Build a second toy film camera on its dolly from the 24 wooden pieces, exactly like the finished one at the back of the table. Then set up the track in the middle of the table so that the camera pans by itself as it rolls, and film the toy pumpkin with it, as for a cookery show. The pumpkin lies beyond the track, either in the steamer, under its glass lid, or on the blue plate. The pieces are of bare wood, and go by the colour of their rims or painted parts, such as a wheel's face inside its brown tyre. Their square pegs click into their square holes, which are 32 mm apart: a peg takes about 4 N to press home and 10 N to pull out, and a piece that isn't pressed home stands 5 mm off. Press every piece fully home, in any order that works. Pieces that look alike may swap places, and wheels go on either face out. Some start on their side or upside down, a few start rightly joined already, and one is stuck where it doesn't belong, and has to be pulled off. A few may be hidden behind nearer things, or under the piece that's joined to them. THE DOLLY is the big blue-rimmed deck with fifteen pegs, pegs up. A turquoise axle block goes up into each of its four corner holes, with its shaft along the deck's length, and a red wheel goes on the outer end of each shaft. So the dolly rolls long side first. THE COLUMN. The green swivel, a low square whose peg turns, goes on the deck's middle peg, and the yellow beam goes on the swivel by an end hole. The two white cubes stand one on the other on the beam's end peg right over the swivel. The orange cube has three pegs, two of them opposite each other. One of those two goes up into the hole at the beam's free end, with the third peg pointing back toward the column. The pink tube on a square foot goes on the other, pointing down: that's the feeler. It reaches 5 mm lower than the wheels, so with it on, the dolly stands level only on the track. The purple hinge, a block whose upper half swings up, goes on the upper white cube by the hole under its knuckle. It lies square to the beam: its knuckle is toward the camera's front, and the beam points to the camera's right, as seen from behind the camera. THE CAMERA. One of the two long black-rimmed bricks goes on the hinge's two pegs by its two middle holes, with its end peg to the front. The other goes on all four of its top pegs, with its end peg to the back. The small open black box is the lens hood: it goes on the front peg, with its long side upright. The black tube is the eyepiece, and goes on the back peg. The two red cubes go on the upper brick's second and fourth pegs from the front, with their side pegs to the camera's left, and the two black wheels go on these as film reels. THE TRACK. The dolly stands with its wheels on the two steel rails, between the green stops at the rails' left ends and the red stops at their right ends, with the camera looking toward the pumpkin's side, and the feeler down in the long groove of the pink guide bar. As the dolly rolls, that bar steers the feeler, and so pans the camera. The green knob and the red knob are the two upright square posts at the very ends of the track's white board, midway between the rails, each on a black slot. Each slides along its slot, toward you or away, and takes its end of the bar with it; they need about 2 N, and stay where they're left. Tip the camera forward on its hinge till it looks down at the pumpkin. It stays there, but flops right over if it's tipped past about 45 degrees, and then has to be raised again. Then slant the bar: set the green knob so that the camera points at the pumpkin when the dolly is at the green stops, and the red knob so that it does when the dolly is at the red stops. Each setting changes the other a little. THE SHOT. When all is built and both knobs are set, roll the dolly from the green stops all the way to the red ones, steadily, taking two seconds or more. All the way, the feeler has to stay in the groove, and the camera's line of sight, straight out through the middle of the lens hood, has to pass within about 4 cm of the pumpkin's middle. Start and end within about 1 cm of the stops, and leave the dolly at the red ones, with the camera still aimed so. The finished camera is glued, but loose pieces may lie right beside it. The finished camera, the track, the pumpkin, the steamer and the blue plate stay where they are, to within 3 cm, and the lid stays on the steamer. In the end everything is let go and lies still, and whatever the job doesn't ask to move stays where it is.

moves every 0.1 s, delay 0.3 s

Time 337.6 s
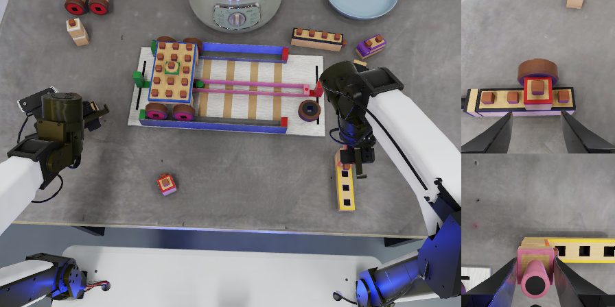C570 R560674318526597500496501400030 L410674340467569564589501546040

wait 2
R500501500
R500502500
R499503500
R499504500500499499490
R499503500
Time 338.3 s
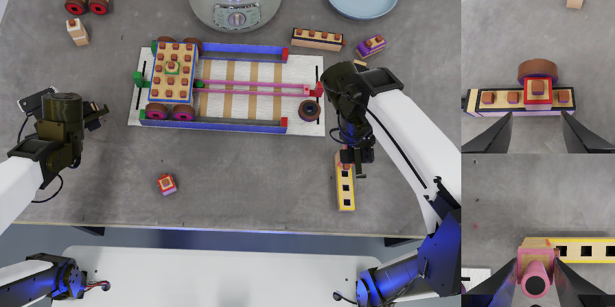C570 R560675319526597500495501400030 L410674340467569564589501546040

R500502500
hold
hold
R502500500
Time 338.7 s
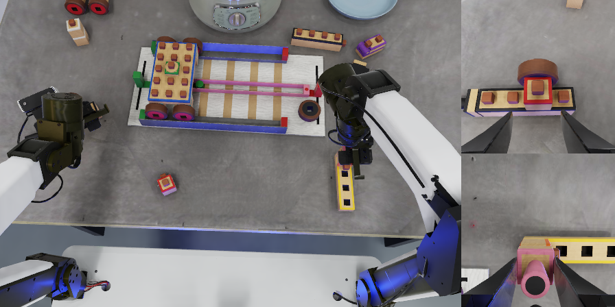C570 R559676319526597500495501400030 L410674340467569564589501546040

R503500500
R503499501
R502499503
R500499503
R498499502
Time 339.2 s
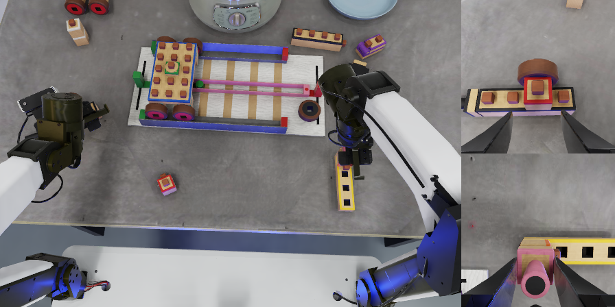C570 R559677318526597500495501400030 L410674340467569564589501546040

R497498500
R498498499
R500498498
R501498497
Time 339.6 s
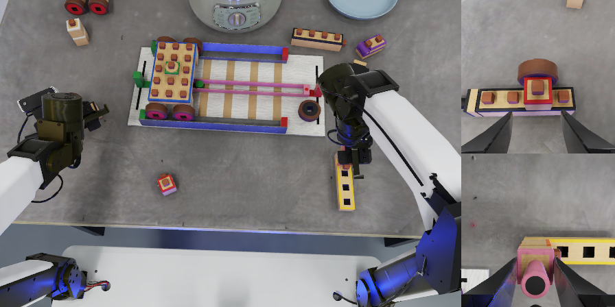C570 R559677319526597500496501400030 L410674340467569564589501546040

R503498497
R505499497
R505499500
R504499502
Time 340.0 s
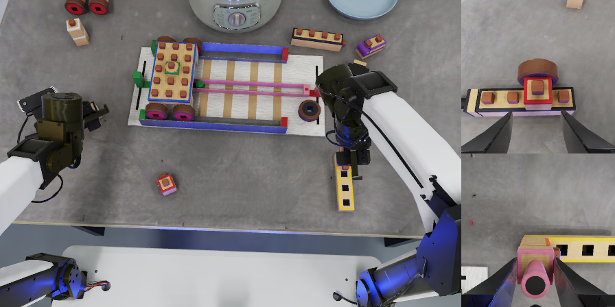C570 R558677318526597500496501400030 L410674340467569564589501546040

R501499502
R499499502
R499501501500500500490
R499502501
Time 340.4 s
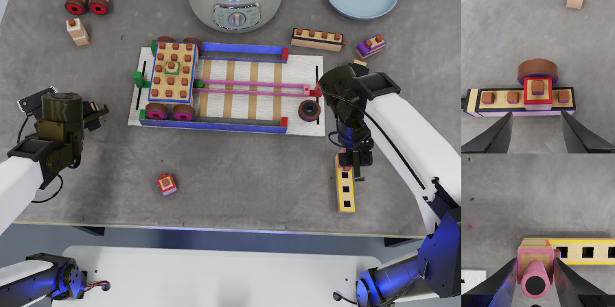C570 R559677318526597500495501400030 L410674340467569564589501546040

R499503500499500501490
R499504500
R498505499
R497506498499500502490
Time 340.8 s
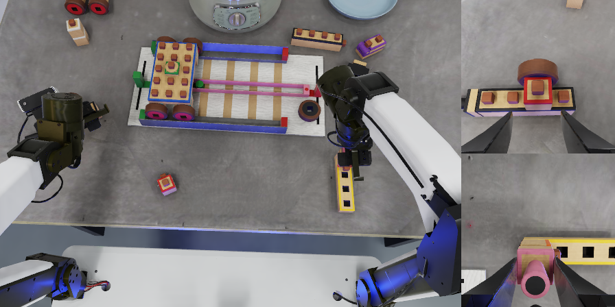C570 R559677318526597499495501400030 L410674340467569564589501546040

R497506498
R496506498498500502490
R496506498497500502490
R496507497497500502490
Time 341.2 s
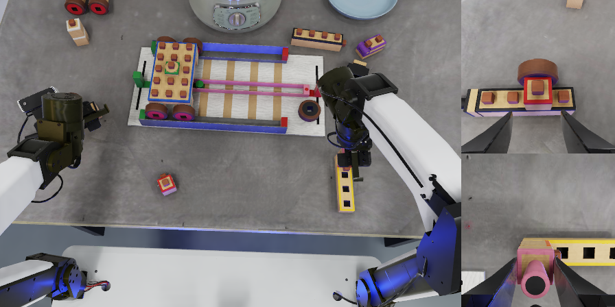C570 R559678318526597499495500400030 L410674340467569564589501546040

R496508497497500503490
R496509496497500503490
R496510495497500503490
R500500500500500500490
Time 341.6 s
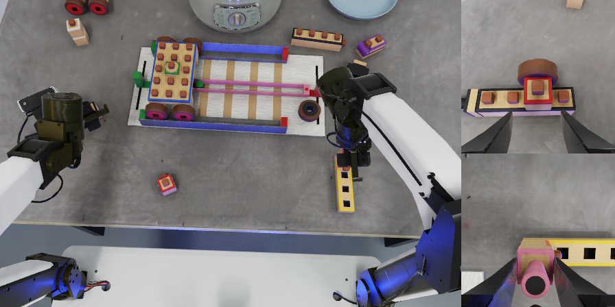C570 R559679318526597498495500400030 L410674340467569564589501546040

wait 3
R500499500 L503500497500500498500
R500497500 L506500495500500496500
R500491500 L513498492501499491500
R501484500 L518498489501499487500
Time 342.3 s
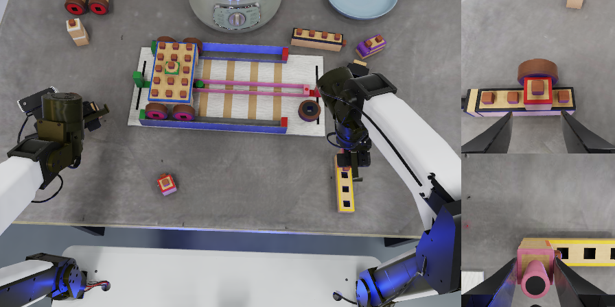C570 R559679318526597499495500400030 L410674340467569564589501546040

R498479500500500501490 L524496486503499483500
R495478499499500503490 L528495485503498480500
R488480501498501507490 L530495484503498478500
R482483503497501511490 L530496484503498478500
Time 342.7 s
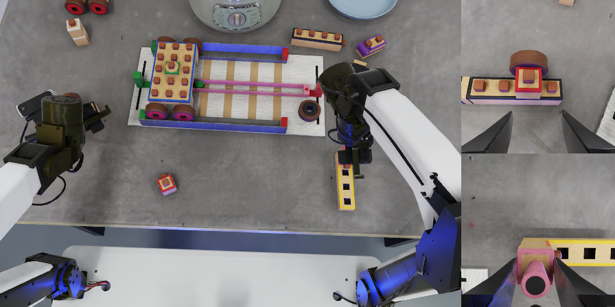C570 R559675319525597499494500400030 L415672337475571565588489546040

R474490506496502516490 L531496484504498478510
R469494507496502519490 L531495484504498478510
R466495508496502521490 L530494485503498478506
R466495509496502521490 L529494485503498478500
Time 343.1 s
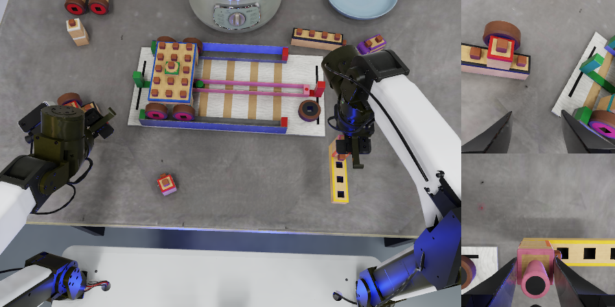C570 R554669321514599497493498400030 L426668331493572569581464546042

R466495510495503521490 L529495485503497479500
R465494510496503522490 L530493486504497479500
R465494510496503522490 L529491487504497478500
R464493511496503522490 L528491487505497478500
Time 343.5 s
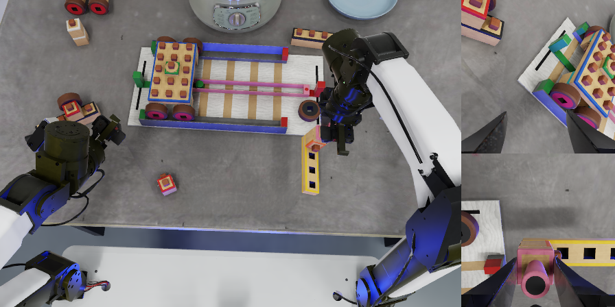C570 R541668326488599493491492401030 L437666325511568572567441545050

R464493512496503522490 L528491487505497478500
R464492511496503522490 L528491487505497478500
R464492512497503523490 L527490488505496478500
R463492512497503523490 L526490488504496478500
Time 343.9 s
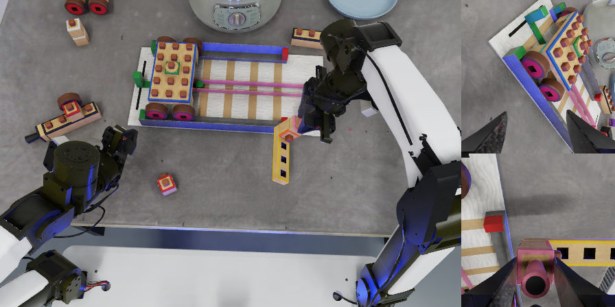C570 R529667330462592489490485402030 L448662319527559576548423543050

R463491513496503523490 L526488488504496478500
R463491512496503523490 L527488488505496478500
R463490512496503523490 L526489489505496478500
R466489511497502522490 L523490490504496479500
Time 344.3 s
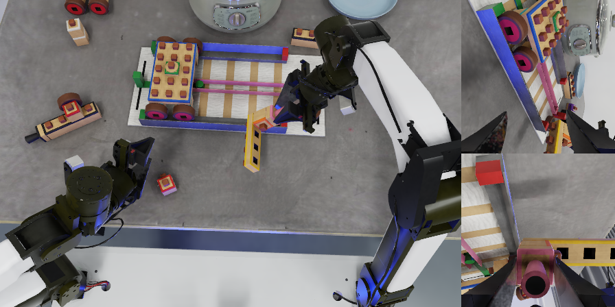C570 R516665335438578488491478403030 L460659313540546579524411540050

R476491507497501516490 L514491494503497485500
R480492505498501513490 L513493498503498488500
R481492505498501512490 L514496499503498489500
R481492505498501512490 L514497499502499490500
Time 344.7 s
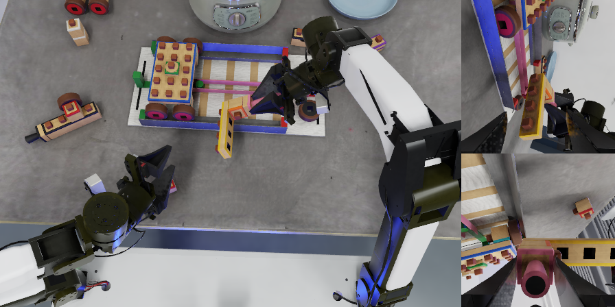C570 R505664340420559489494473404030 L470655309548531582500407536050

R488493503498501509490 L507496500502499493500
R492494501498500507490 L505498501501499496500
R493494500498500506490 L505500503501499497500
R493494500499499506490 L506501503501500497500
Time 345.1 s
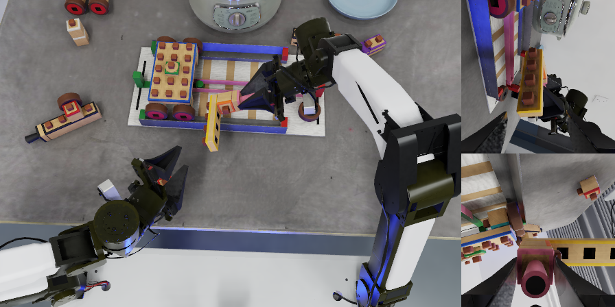C570 R499663342414550489495471404030 L475654308549524584489407534050

R493494500499499506490 L506499503501500496500
R494494500499499504490 L505499504
R496495499499499503490 L504501506
R497495498499499503490 L504500504
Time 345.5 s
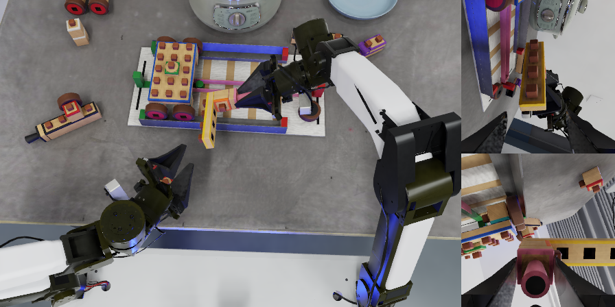C570 R498663343412546490495470405030 L477654309550521584484407532050

R497495498499499503490 L503499501
R497495499
R497495499
R497495498
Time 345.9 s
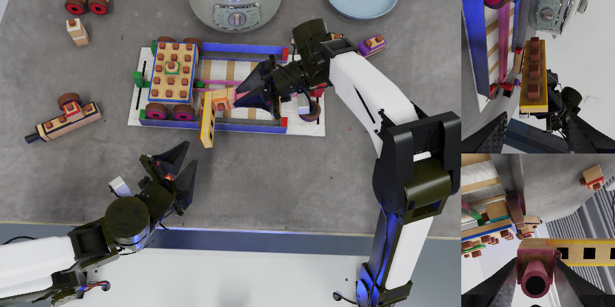C570 R497663343411545490496470405030 L479655311550520585482407532050

R497494498
R497494498
R497494499
R497494498
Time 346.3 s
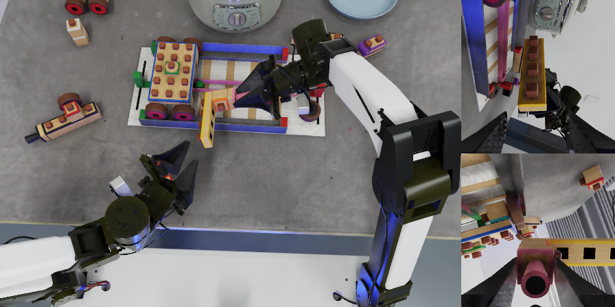C570 R497663343411545490496469405030 L479654311550520584482407532050

R498495499
R498496499
R498496499
R498496499
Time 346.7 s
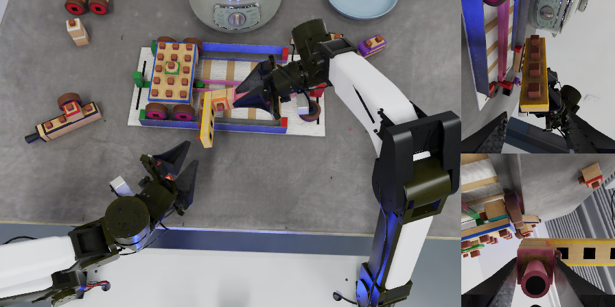C570 R497663343411544489496469405030 L479654311550520584482407532050

R498496499
R499496499
R499496499
R499496500
R499497500
R499497500
R499497499
R499497499
R499498499
R499498499
R499498499
R499497499
R499497499
R499498499
R499498500
L501501503
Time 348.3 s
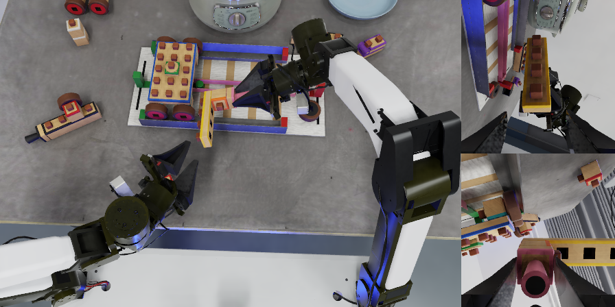C570 R496662343411543489497469405030 L479654311550519584482407532050

R500498500 L503502506
R500498500 L507503511500500499500
R500498500 L509502515501500498500
L507500511
L506499509502500498500
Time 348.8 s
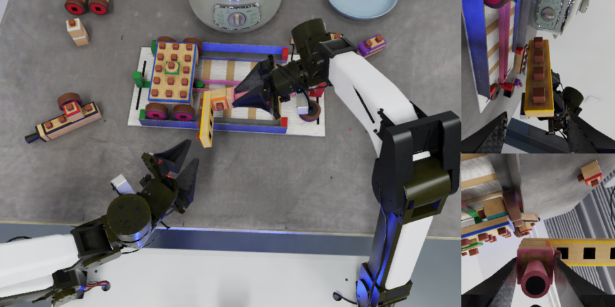C570 R496662343411543489497469405030 L479656312550520584482407533050

L506499509
L506500509
L505499508
L505500507
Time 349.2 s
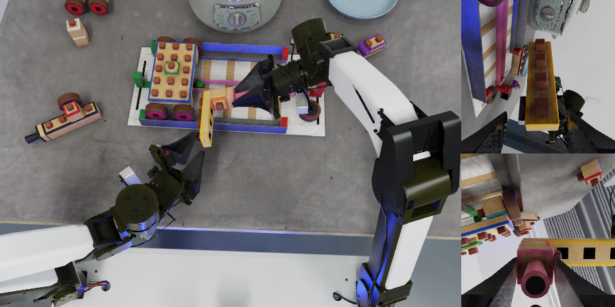C570 R496662343410543489497469405030 L482657317550519585481407532050

L505500506
L505500506
L503500505
L502500503
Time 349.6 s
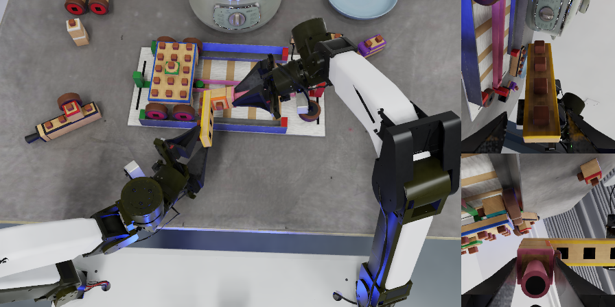C570 R496661343410543489497469405030 L484657320550518585480407531050

L502500502
L502500501500500499460
L501500501500500499460
L501500500500500499465
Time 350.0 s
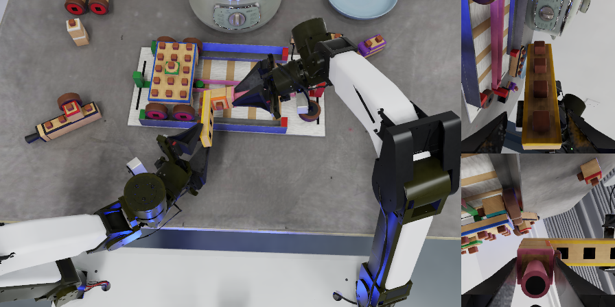C570 R496661343410543489497469405030 L484657321550518585480407531050

L501501500500500500470
L501501500500500500470
L501501500499500500470
hold
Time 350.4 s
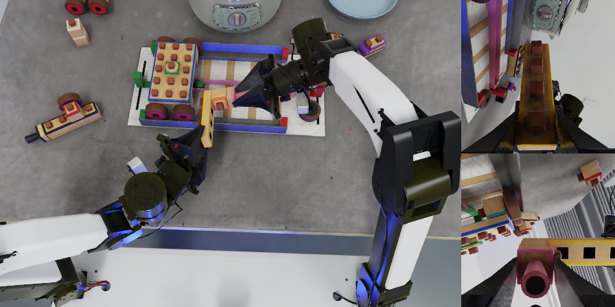C570 R496662343410543489497469405030 L485657321550517585479407530031

hold
hold
L501502500
hold
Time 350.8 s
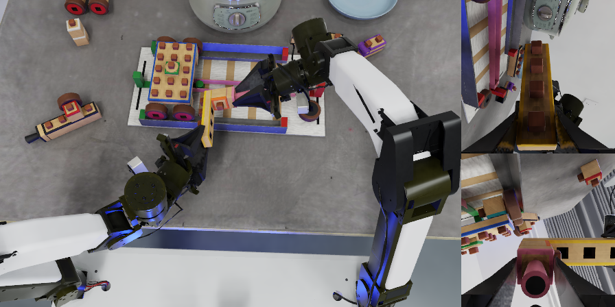C570 R496662343410543489497469405031 L485657321550517585479407530031

hold
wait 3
R499499499500500500514
R499499499500500500513
R499500499501500500510
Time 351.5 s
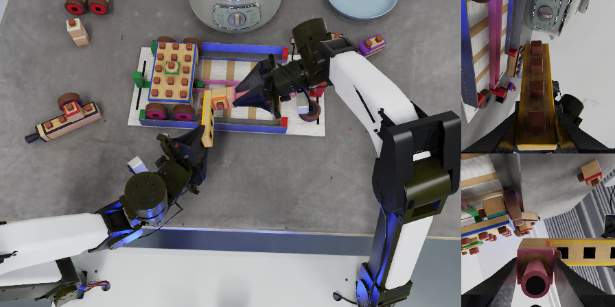C570 R496662343410543489497469405030 L485657322549517585479407531031

R502503502 L500497500
R503503502502501498500 L500497500
R503503502 L500497500
R503504502502501498500 L500497500
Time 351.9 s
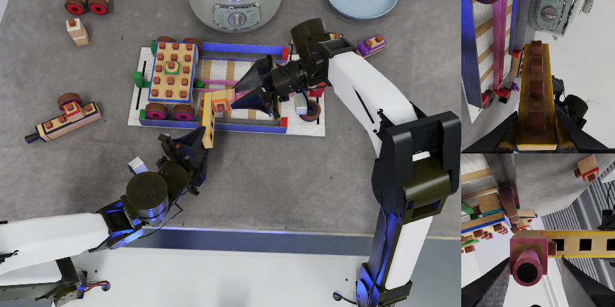C570 R495661343410541488498468405042 L485658321549519585480407532031

R503504502502501498500 L500497500
R503503502502501497500 L500497500
R504503503502501497500 L500497500
R505503503502501497500
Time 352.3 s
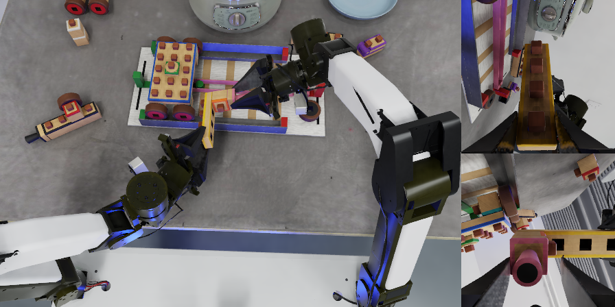C570 R495661343409540488498468405042 L485658321550519585480407532031

R509501504502501497500
R512500504502501497500
R518498505502500497500
R522497505502500497500
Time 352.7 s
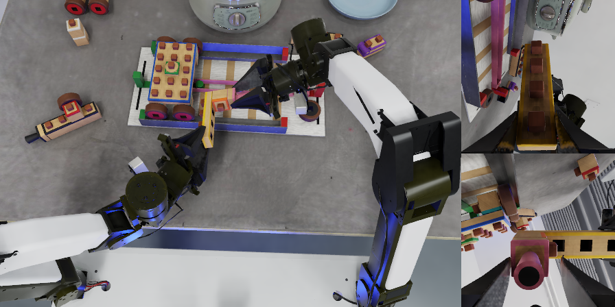C570 R496660343409540488498468405042 L485657321550518585479407532031

R525499504504499495500 L499499501501501501490
R525502504506497493500 L498498502502501502490
R524507503509494489500 L498496505505504504490
R525512503511492486500 L497495507507506505490
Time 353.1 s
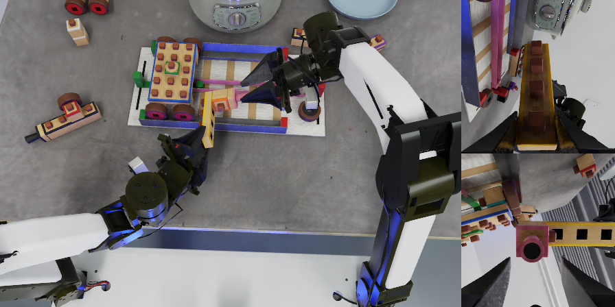C570 R501657344409540489498469405042 L485657321550518585480407531031

R524515503513490484500 L496493510510509508490
R524516503514489483500 L496492511512511510490
R524517502515489482500 L496492511514512512490
R524517503515488482500 L496492511515513512490
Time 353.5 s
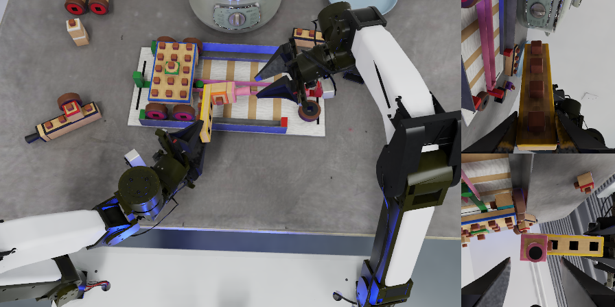C570 R509656346414549487503479402042 L484655324553514584485405525031

R524517506515488482540 L496493511515514512490
R525517506514488483540 L497492511515514512490
R525516507515488483531 L498490511515514512490
R525515508515488482512 L498490511515514512490
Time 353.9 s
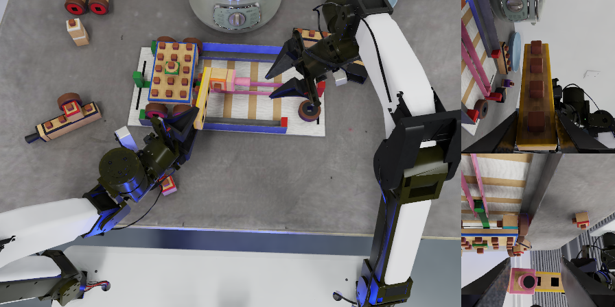C570 R515659347425565487514495401049 L481652330563508578500400510031

R525514509515489482500 L498493511515514512490
R525514510515488482500 L498496510515514512490
R524514512516488482500 L497497510515514512490
R524512514516488482500 L496496510515514512490
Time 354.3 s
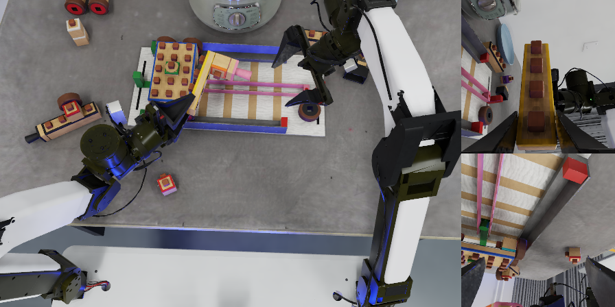C570 R521662350439578490527509404087 L479648335574503568513401490031

R524511516516488482500 L496498510515513512490
R525509517517488482500 L496500510514513512490
R524508519517488482500 L496502511514513512490
R524508520517488482500 L496502511514514512490
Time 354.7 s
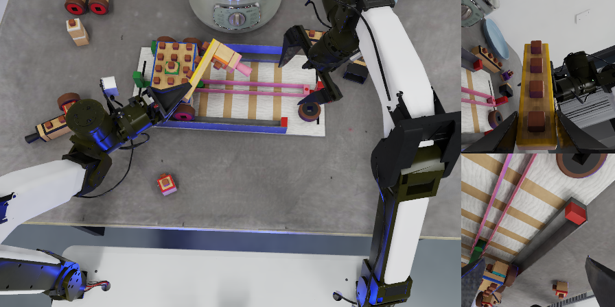C570 R527666353454588496542517411087 L477646341583502556523408468031

R524509521517488482500 L496504511514514512490
R524508523517488481500 L495505510513513512490
R523506525517488481500 L495506510513513512490
R523506525517489481500 L495507510513513512490
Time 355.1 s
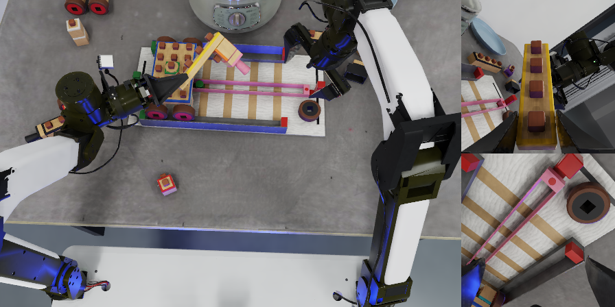C570 R532669358468595507557524421087 L475645346591504542528420447031

R523505526517489482500 L494510510513514511490
R523504528517489482500 L494511510513514511490
R522503530518489481500 L494511510513513511490
R522503530518489481500 L494511509512513511490
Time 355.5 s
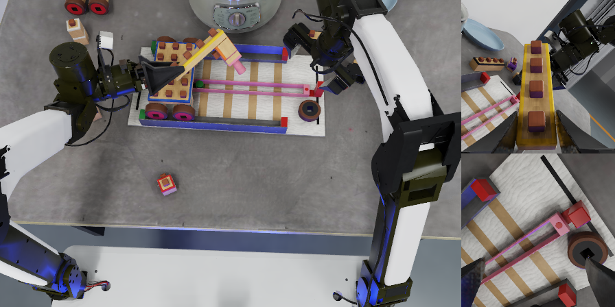C570 R537671364481596518570526433087 L474646351595510531530434431031

R522501531518489481500 L494513508512513511490
R522500532517490482500 L494514507511513510490
R522500533517490482500 L494514507511514509490
R522501533518490481500 L494513506511514509490
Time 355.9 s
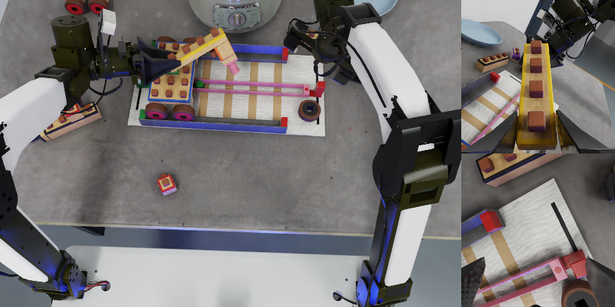C570 R542675374494593536584524451087 L471648358596520518525455414031

R522502533517491481500 L493513505511514509490
R522501533517491481500 L493514506511513510490
R520500530516492483500 L493516507511512510490
R519500527514494484500 L493516507510512510490
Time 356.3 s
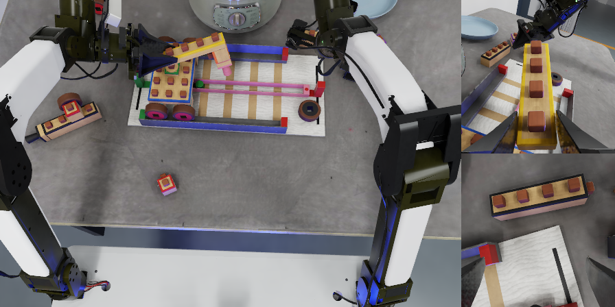C570 R547676384502585552593517469087 L469652363595531507516475404031

R516499520510497487500 L494516505508511508490
R514498514507499490500 L495516502505509505490
R513498509505500492500 L497514500502506503490
R512499506504502494500 L498512499499503501490
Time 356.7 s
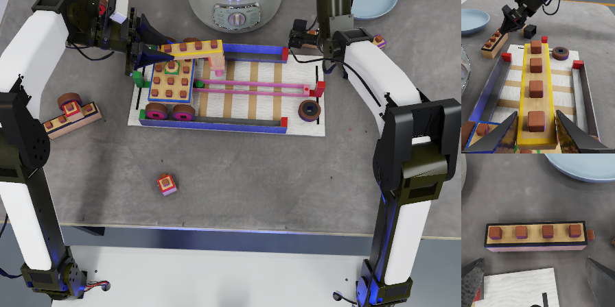C570 R550678393506575566598507482087 L467656368590543500503495400031

R512500504503503495500 L499510499498502500490
R511499503502503495500 L500510499
R511499503502503495500 L499510498497501499490
R511499503502503495500 L500509498497500499490
